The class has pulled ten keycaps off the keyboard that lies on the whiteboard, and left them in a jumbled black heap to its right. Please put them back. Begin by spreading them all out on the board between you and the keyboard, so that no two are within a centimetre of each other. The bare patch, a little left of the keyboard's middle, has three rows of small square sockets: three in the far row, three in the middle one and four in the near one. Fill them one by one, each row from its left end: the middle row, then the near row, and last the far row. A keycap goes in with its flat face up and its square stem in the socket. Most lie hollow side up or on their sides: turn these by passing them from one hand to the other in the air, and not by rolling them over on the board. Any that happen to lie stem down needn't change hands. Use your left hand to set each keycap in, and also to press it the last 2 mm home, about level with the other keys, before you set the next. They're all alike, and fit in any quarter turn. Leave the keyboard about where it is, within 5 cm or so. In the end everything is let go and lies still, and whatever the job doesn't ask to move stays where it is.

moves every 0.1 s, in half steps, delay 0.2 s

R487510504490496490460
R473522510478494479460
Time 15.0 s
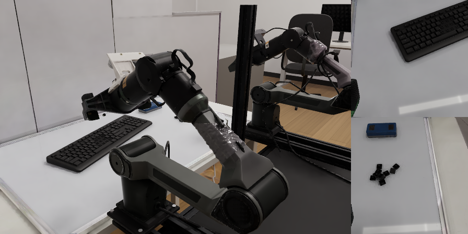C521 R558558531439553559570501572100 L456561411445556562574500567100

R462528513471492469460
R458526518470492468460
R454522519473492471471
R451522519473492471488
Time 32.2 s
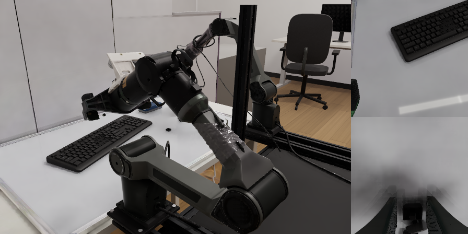C521 R513620561503598483600498506025 L456561411445556562574500567100

R499502496
R499502496
R500502497
R500502497
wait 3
R501502499500498500485
R501502499500500500485
R501502499500500500492
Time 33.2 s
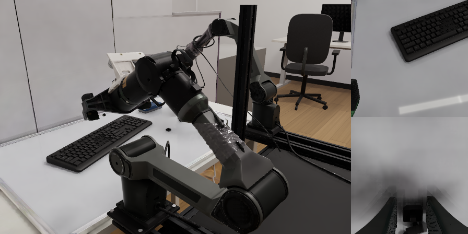C521 R513620561503598483600498506021 L456561411445556562574500567100

R501502499499500499494
R501502499499500499494
R501502499500500500494
R501474501500500500504
R499446504
R500422503
R499404504
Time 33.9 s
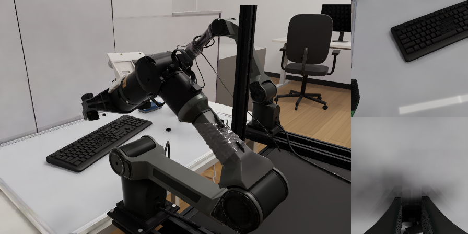C521 R513620561503598482600498506016 L456561411445556562574500567100

R500428503
R501456501
R503476503
R503482503
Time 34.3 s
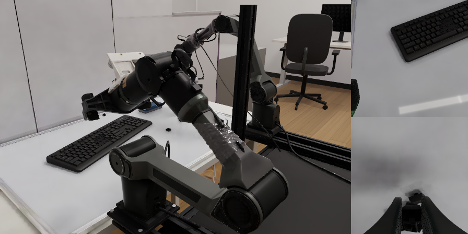C521 R512610561503598481600499507016 L456561411445556562574500567100

R501482504
R501484504
R501486504
R500490503
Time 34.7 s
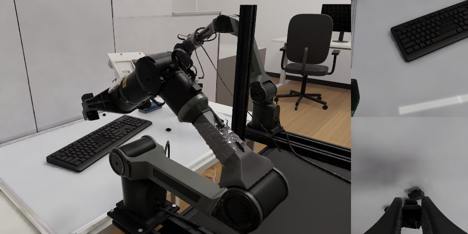C521 R512609561503598481600498507016 L456561411445556562574500567100

R501494501
hold
hold
hold
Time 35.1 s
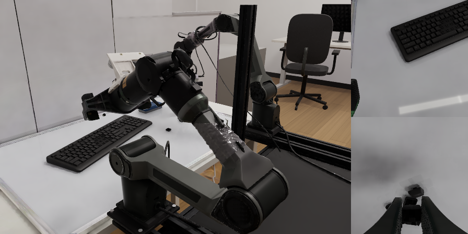C521 R512607561503598482600498506016 L456561411445556562574500567100

hold
R495504470500484500500
R491506441500470500500
R492506445500472500500
R488508438500468500500
R488510432501464501500
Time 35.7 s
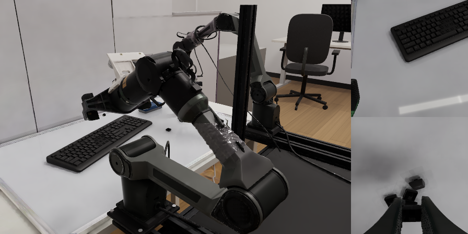C521 R511607556504598482599498514016 L456561411445556562574500567100

R492510448501472501500
R489510439499468501500
R488510432499464501500
R492508448501472501500
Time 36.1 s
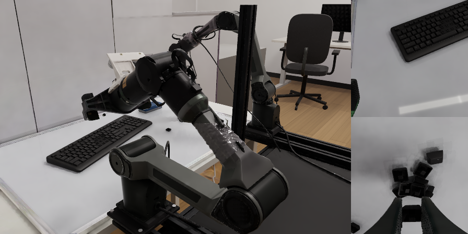C521 R509607547507598483595498531016 L456561411445556562574500567100

R491510441501468501500
R489510431501462501500
R494510449500470500500
R492510439500468500500
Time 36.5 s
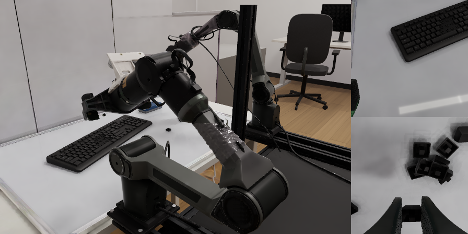C521 R507608538510598485589498546016 L456561411445556562574500567100

R490510432500464503500
R494510449501472501500
R491512441499468501500
R491516438500466500500
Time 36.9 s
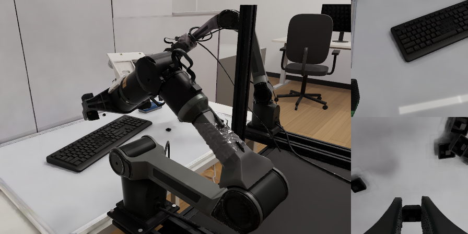C521 R505608528512598487578499562016 L456561411445556562574500567100

R494516449500472500500
R496528455500472500500
R498538465500474500500
R501544470500476497500
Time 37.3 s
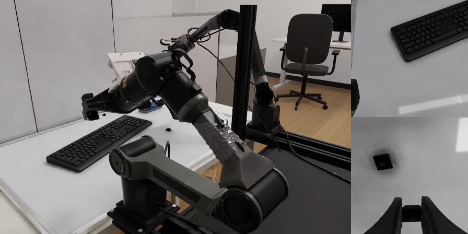C521 R502609519513599489567499574016 L456561411445556562574500567100

R501540473500478497500
R503532480499484499500
R504530487499488499500
R504530496500492500500
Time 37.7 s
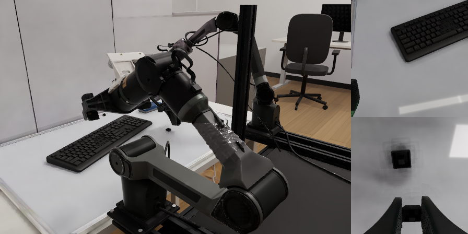C521 R501613515514599491558499581016 L456561411445556562574500567100

R506532497
R506532497
R506532497500494497500
R506530497500494497500
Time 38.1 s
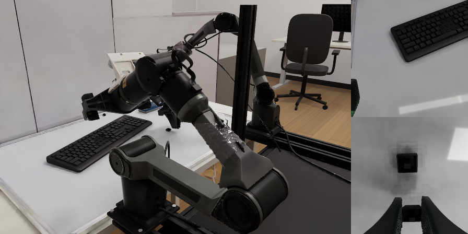C521 R501616514514599491556500583016 L456561411445556562574500567100

R506522497
R506516497
R506514497
R507514498
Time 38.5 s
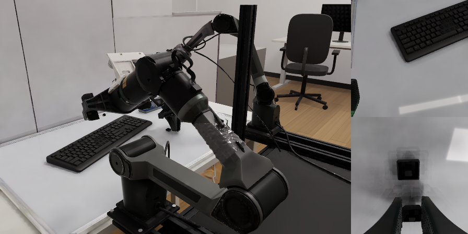C521 R500618514514599492555499584016 L456561411445556562574500567100

R507514498
R506510497
R504506499
hold
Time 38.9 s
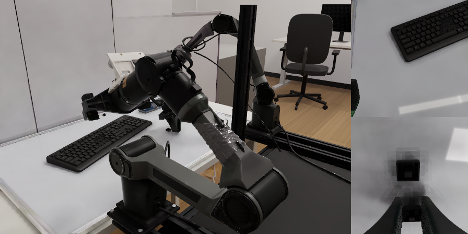C521 R501619514515599492554499584016 L456561411445556562574500567100

hold
hold
hold
R500500500500500500514
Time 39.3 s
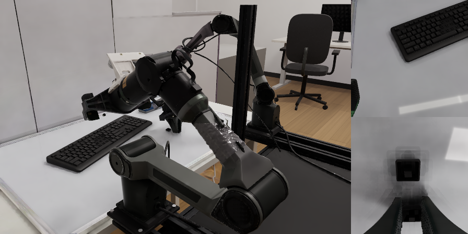C521 R501620514515598492553499585016 L456561411445556562574500567100

R500500500500500500508
hold
hold
hold
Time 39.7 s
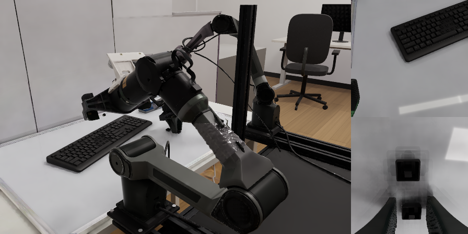C521 R501620514515598492553499585025 L456561411445556562574500567100

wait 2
R500462506503510503500
R502422513504518504500
R508416538507526507500
R512426559506528508500
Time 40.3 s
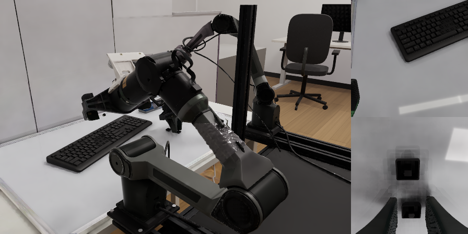C521 R501618514514599492554499584024 L456561411445556562574500567100

R511448566506526508500
R517468575507526507500
R521482579506526506500
R520488577506524506500
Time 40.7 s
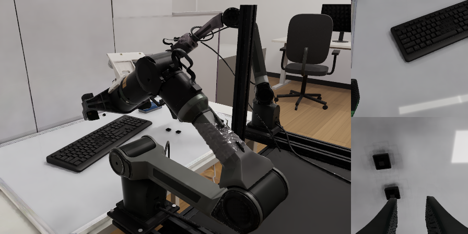C521 R503608522509599494565499576024 L456561411445556562574500567100

R517490580506524508500
R515490585507524510500
R514488580507522510500
R514490583509522511500
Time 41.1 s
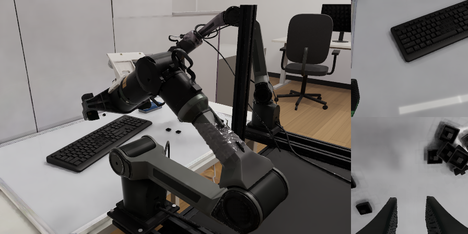C521 R507607534506600495575498567024 L456561411445556562574500567100

R513490579507522510500
R512490573507520510500
R508490555506514508500
R502498544506510508500
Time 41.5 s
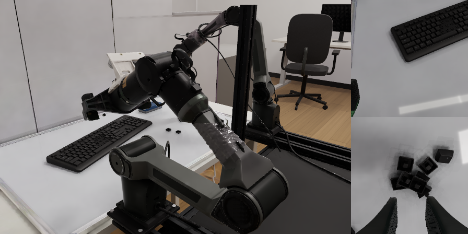C521 R510606546502600498582499557024 L456561411445556562574500567100

R499504538506510506500
R498508534504508504500
R500512528503508503500
R499510527503508503500
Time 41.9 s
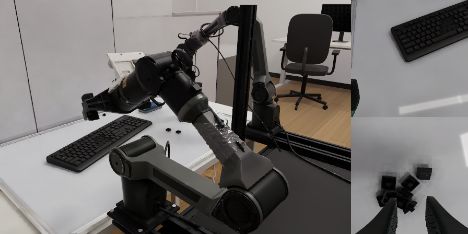C521 R511607552499600500585501552024 L456561411445556562574500567100

R498506525503508506500
R499506524503506506500
R500506523504506504500
R502506518503506503500
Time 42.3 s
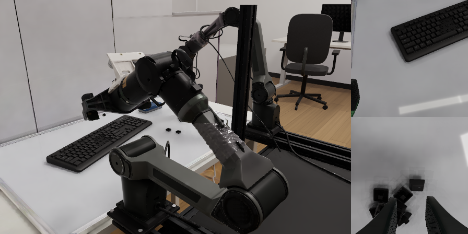C521 R512609556498600501587501549024 L456561411445556562574500567100

R502504513
R500502508
R500500506
R500500506
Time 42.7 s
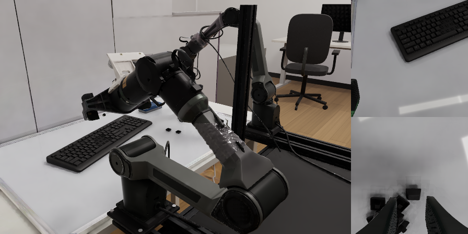C521 R512610558497600502588501548024 L456561411445556562574500567100

R500498506
R500498506
R500498506
R500498506
R500500503
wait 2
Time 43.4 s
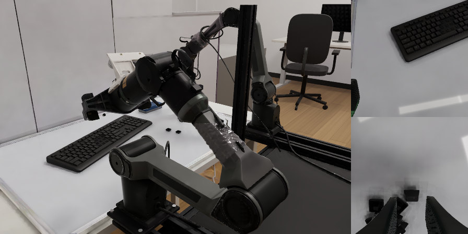C521 R512610558497600503588501547024 L456561411445556562574500567100

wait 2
R499516501497500497500
R497528500
R496534501496500496500
R493526504
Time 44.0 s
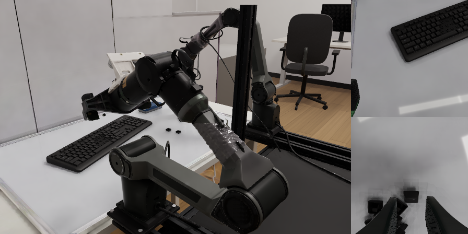C521 R512612558498600502588501547024 L456561411445556562574500567100

R494520503497500497500
R493516504
R493514504
R494514503
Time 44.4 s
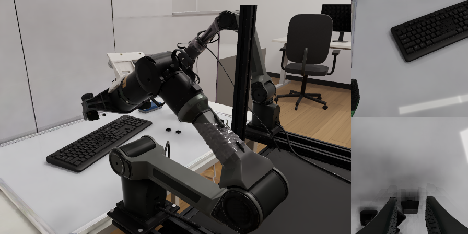C521 R512617558501600500588499547024 L456561411445556562574500567100

R494514503500500500500
R496516501
R497512500499500499500
R496504501
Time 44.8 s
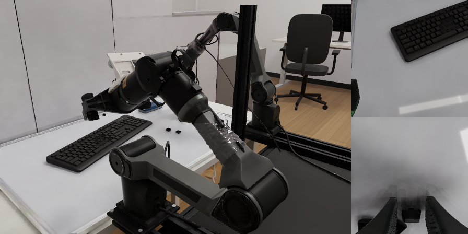C521 R512620558501600499588499547024 L456561411445556562574500567100

R496500501
R496500501
R496500501
R496500501
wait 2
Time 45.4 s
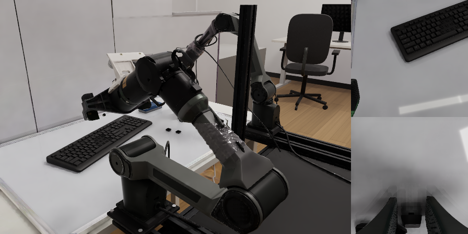C521 R512621558502600499588499547024 L456561411445556562574500567100

hold
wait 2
R500498500500500500486
R500498500500500500486
R500500500500500500492
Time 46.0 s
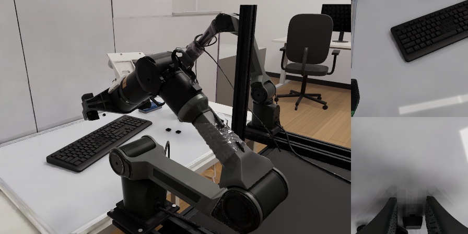C521 R512621558501600499588499547021 L456561411445556562574500567100

R500500500500500500494
R500500500500500500494
R500500500500500500494
R500472500500500500504
R500444500
R500422500
